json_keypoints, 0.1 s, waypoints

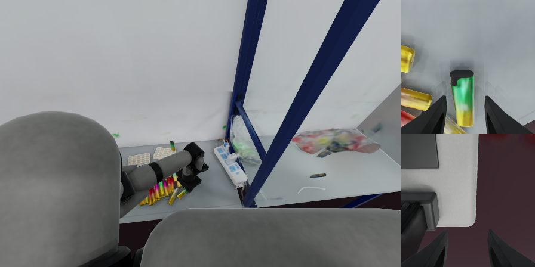R 67 -198 -167, -1 0 -100, 1 -100 0, 38. L 379 128 24, -12 13 -98, -72 -69 0, 36. Base. Camera 64 62 717, 70 1 -72, 0 -100 0
{"right": {"points": [67.7, -198.0, -47.5, 66.5, -169.2, -167.5, 66.8, -227.6, -167.4]}, "left": {"points": [393.5, 113.2, 142.5, 359.0, 109.2, 24.3, 399.2, 147.5, 24.3]}, "base": [0.0, 0.0, 0.000]}

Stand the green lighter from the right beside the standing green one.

{"right": {"points": [68.7, -197.8, -47.5, 66.1, -169.4, -167.6, 66.5, -227.3, -167.3]}, "left": {"points": [395.0, 114.0, 136.9, 359.8, 109.8, 18.9, 399.9, 147.8, 18.6]}, "base": [-0.1, 0.0, 0.000]}
